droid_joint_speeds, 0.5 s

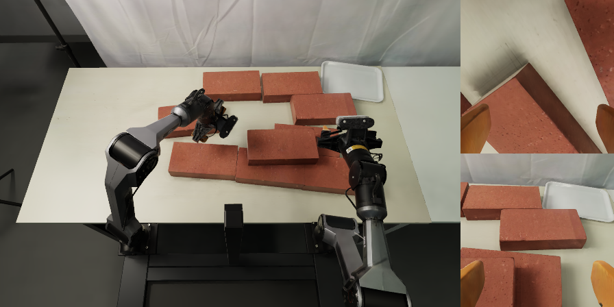R joints -10 44 -32 6 27 -11, 253 -324 253, 85 -9 -53, -7 -100 7, 91. L joints -36 112 -82 5 50 86, 368 67 102, 28 -6 -96, -80 53 -27, 87. Camera -177 -5 952, 46 1 -89, -1 -100 -1

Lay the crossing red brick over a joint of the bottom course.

[0.02, 0.31, -0.20, -0.08, 0.23, -0.48, 0.11, -0.13, 0.00, -0.11, -0.30, 0.16, -0.55, 0.23]
